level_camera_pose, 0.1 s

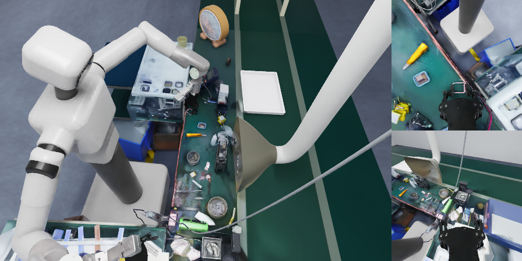R -124 826 104, 77 58 25, 31 0 -95, 70. L -33 1080 884, -20 95 -23, -77 0 64, 37. Camera 1099, 0 83 56, 100 0 0
R469706276577558525531500405070 L492770471480595477423500564037

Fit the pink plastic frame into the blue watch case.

L493764469481595475419499559033
